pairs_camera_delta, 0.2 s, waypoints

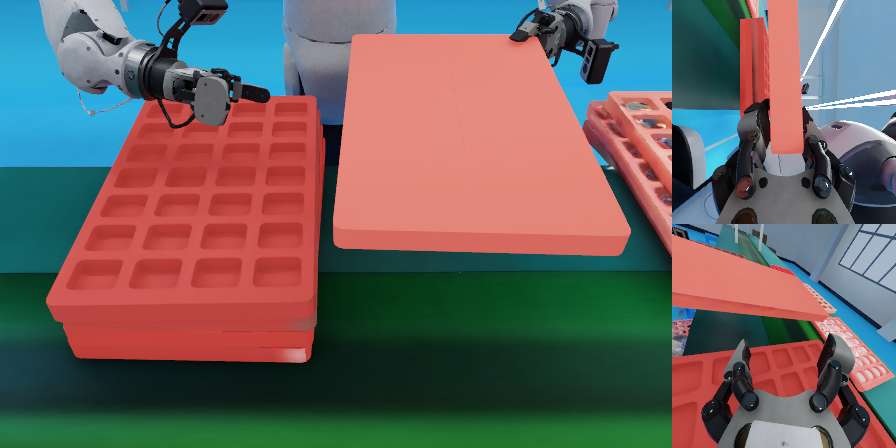R -115 -163 747, 92 30 -26, -35 31 -88, 99. L 298 -287 937, -73 44 -52, 0 -76 -64, 34. Camera 602, 0 -76 -64

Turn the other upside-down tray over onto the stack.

R: position x=+10 y=+0 z=+0 rotation rx=-8.5 ry=-2.8 rz=-0.5 grip=+1 | L: position x=-2 y=+1 z=-2 rotation rx=+0.1 ry=+0.2 rz=+0.3 grip=-34
